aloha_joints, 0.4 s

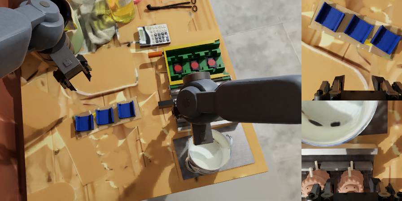R joints -120 -71 73 111 -11 10 -41, 438 -50 26, 25 5 -97, -18 98 1, 52. L joints 101 68 -43 -91 -36 -25 48, 492 262 108, 0 1 -100, -65 76 0, 47. Camera 158 -8 868, 35 8 -93, 3 -100 -7
[1.759, 1.186, -0.748, -1.594, -0.628, -0.442, 0.830, 0.45, -2.086, -1.240, 1.275, 1.942, -0.193, 0.170, -0.717, 0.50]

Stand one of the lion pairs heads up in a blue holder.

[1.759, 1.186, -0.748, -1.594, -0.628, -0.442, 0.830, 0.47, -2.099, -1.233, 1.290, 1.938, -0.198, 0.175, -0.740, 0.00]
